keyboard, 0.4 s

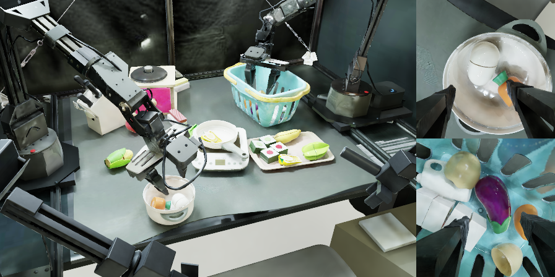R 165 555 1103, -14 95 -27, -87 1 49, 46. L -75 551 647, 31 95 2, -63 22 -75, 47. Camera 635, 0 56 83, 100 0 0

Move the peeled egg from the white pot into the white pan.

R> a2 f7 q3 x1 L> f6 s2 i1 e3 x2
